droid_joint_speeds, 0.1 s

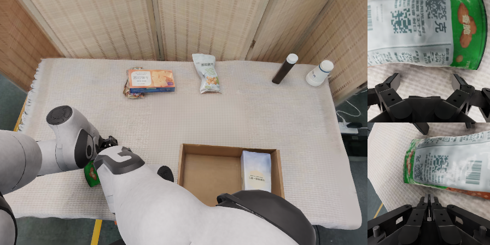R joints 41 30 15 -125 117 162 -137, 314 247 27, 2 66 -75, 51 -66 -56, 1. L joints 11 19 -2 -144 -1 159 125, 440 317 10, -6 -2 -100, -34 94 0, 85. Camera 232 -15 858, 38 0 -93, 2 -100 1

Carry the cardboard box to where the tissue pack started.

[-0.01, -0.01, 0.00, -0.01, 0.00, -0.01, 0.00, 1.00, -0.03, 0.00, 0.02, -0.01, 0.02, -0.04, -0.04, 0.00]
